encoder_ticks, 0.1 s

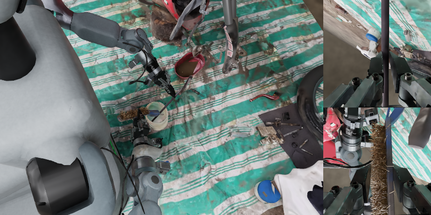R joints -85 25 -14 123 143 -17 -4, 184 -1 326, 27 91 -32, -64 -8 -76, 28. L joints 56 -42 13 -91 129 -19 -33, 377 46 212, 24 -84 -49, 71 50 -50, 10. Camera 125 -316 1150, 17 33 -93, 89 -46 0
1081,2328,1893,3444,3673,1851,1998,28,2681,1567,2196,1009,3514,1829,1676,10

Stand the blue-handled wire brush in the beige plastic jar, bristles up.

1079,2334,1890,3443,3679,1856,1999,0,2681,1567,2196,1009,3514,1829,1676,0
